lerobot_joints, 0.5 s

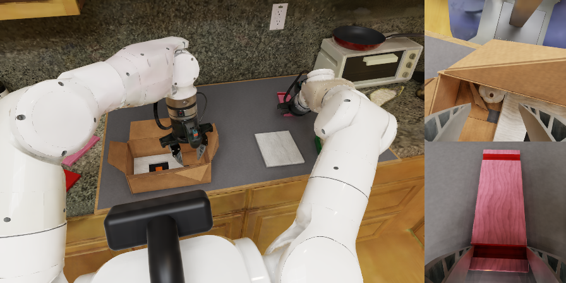R joints 28 -53 -83 -50 145 26 11, 657 -499 70, 63 -10 -77, -16 -99 0, 52. L joints -43 -99 47 -62 -64 -33 -79, 416 -70 154, -10 -2 -99, -26 97 1, 47. Camera -118 -31 735, 71 -14 -69, -19 -98 0
{"right_j1.pos": 28.4, "right_j2.pos": -52.8, "right_j3.pos": -82.9, "right_j4.pos": -49.8, "right_j5.pos": 144.7, "right_j6.pos": 26.4, "right_j7.pos": 10.9, "right_grip.pos": 61, "left_j1.pos": -43.1, "left_j2.pos": -99.1, "left_j3.pos": 46.9, "left_j4.pos": -62.1, "left_j5.pos": -63.9, "left_j6.pos": -33.1, "left_j7.pos": -79.0, "left_grip.pos": 56}

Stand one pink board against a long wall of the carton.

{"right_j1.pos": 28.4, "right_j2.pos": -52.8, "right_j3.pos": -82.9, "right_j4.pos": -49.8, "right_j5.pos": 144.7, "right_j6.pos": 26.4, "right_j7.pos": 10.9, "right_grip.pos": 13, "left_j1.pos": -45.0, "left_j2.pos": -98.6, "left_j3.pos": 44.1, "left_j4.pos": -56.5, "left_j5.pos": -68.3, "left_j6.pos": -33.7, "left_j7.pos": -87.1, "left_grip.pos": 55}
